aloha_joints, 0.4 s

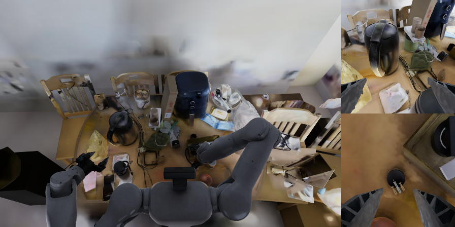R joints 27 -59 -65 -127 121 18 -24, 282 -119 81, 13 12 -98, 73 -68 1, 40. L joints -2 55 6 -127 -63 25 -46, 249 403 305, 75 -32 -57, -37 -93 3, 83. Camera -148 17 1300, 55 2 -83, -1 -100 -2
[-0.040, 0.965, 0.100, -2.214, -1.099, 0.429, -0.795, 1.00, 0.479, -1.025, -1.140, -2.219, 2.114, 0.315, -0.421, 0.48]

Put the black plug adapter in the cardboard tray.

[-0.040, 0.965, 0.100, -2.214, -1.099, 0.429, -0.795, 1.00, 0.460, -1.019, -1.135, -2.226, 2.117, 0.307, -0.437, 0.51]
